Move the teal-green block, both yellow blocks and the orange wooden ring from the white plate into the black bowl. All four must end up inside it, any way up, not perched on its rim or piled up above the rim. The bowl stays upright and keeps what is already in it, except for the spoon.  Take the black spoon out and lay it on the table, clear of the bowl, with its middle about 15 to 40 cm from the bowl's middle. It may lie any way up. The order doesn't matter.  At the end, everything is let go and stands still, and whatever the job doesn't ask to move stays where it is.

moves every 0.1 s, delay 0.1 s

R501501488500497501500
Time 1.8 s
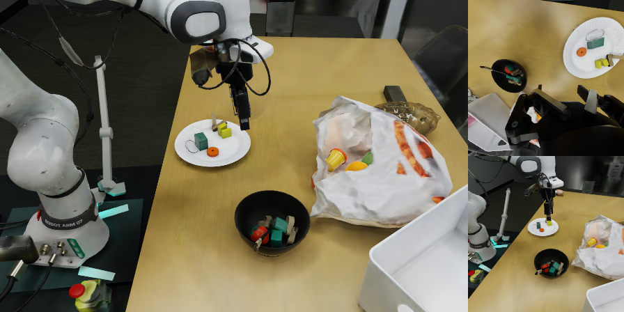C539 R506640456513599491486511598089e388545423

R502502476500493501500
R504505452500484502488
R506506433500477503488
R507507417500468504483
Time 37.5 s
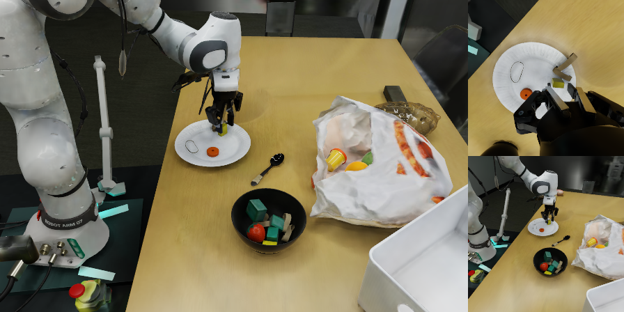C539 R493677501501600500565500576048e418547434

R499507499
R499504499500500500492
R499502499500500500492
R498502499500500500460
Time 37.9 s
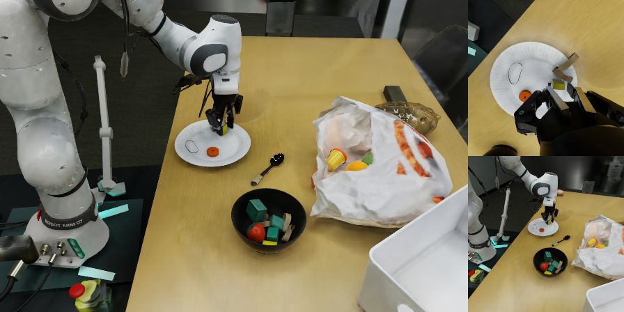C539 R493679502500600500565500576042e420548435

R498501499500500501460
R498501498500500501464
R498501499500500501473
R498501499500500501473
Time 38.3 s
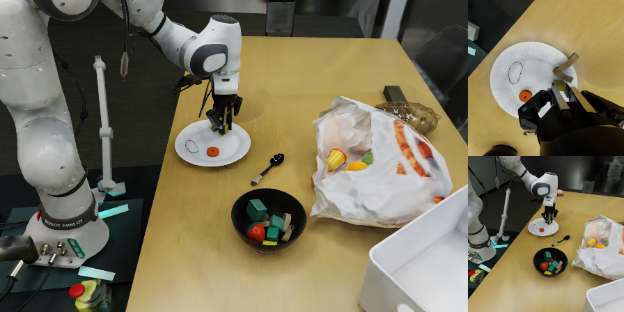C539 R493679501500600500565500576027e419548435

R498501499500500501473
R498501499
R498501499
R498501499
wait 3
R498490499
R498479499
R499456498
R500434497
R504424480500495499490
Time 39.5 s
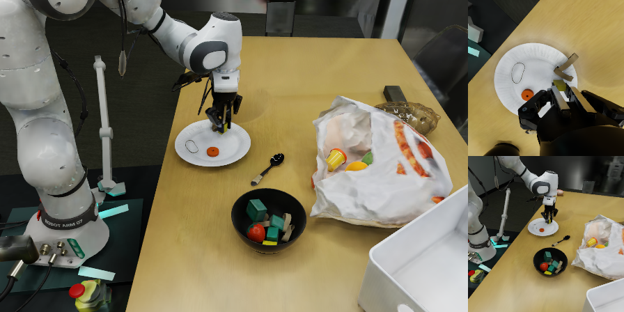C539 R492675501499600500566501575027e417547434

R505422463500490499490
R507443439500484499490
R509463424500481499490
R508482416501478500490
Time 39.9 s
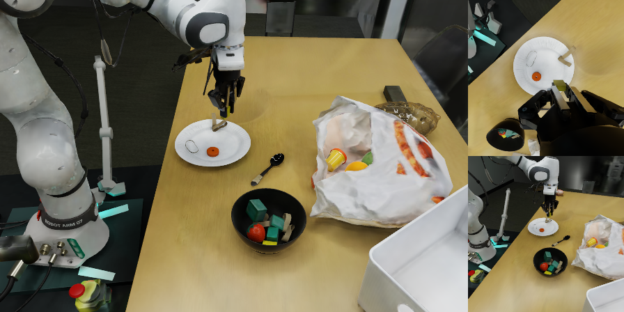C539 R495656490500600499558501582027e405545427

R506493413501475500490
R506495413501473500490
R506495414500472499490
R508493414499472498490
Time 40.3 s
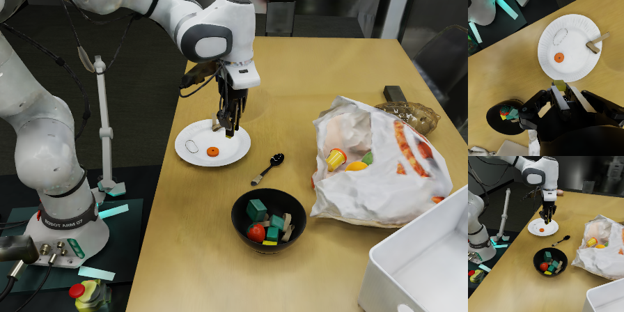C539 R499654464499600501537500593027e398544421

R508493414499472498490
R509493414499473498490
R510494414499475498490
R511495414499478498490
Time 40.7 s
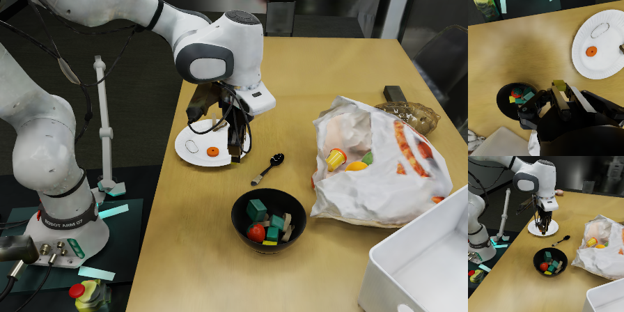C539 R503654438499600501512499599027e395544417

R512497415499481498490
R512512425499487498490
R514527434498492498490
R514537457498495498490
